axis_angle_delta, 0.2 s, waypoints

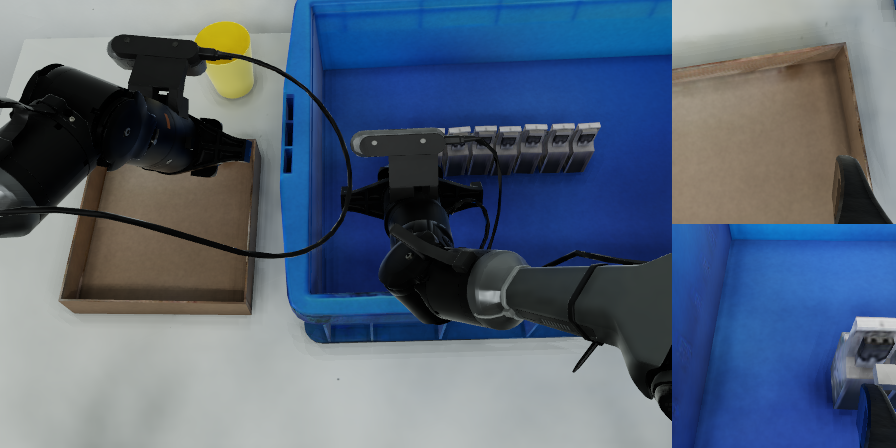R 364 -33 93, 84 1 -54, 2 -100 2, 15. L 341 185 165, 44 -8 -89, -15 -99 1, 27. Camera -19 -1 715, 45 7 -89, 3 -100 -6

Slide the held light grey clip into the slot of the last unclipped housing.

right position: 0.4 0.0 -0.2; rotation: 0.88 0.08 -0.48 0.6; gripper: 1.2
left position: 0.0 1.3 0.1; rotation: 0.52 -0.70 -0.50 2.0; gripper: 2.8
